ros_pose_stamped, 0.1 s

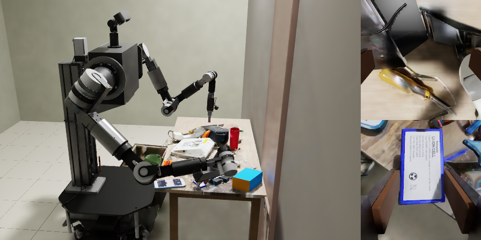R 467 -269 44, -33 47 -82, 82 58 1, 34. L 477 464 112, -4 -2 -100, 0 -100 2, 74. Camera 529 -1771 913, -10 93 -34, 99 11 0
right_pose: {position: {x: 0.4670, y: -0.2688, z: 0.0442}, orientation: {x: -0.439, y: -0.847, z: -0.141, w: 0.265}}
right_gripper: {position: 0.0345}
left_pose: {position: {x: 0.4774, y: 0.4639, z: 0.1116}, orientation: {x: 1.000, y: 0.000, z: -0.022, w: 0.008}}
left_gripper: {position: 0.0740}

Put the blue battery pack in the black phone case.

right_pose: {position: {x: 0.4670, y: -0.2697, z: 0.0571}, orientation: {x: -0.439, y: -0.847, z: -0.141, w: 0.265}}
right_gripper: {position: 0.0290}
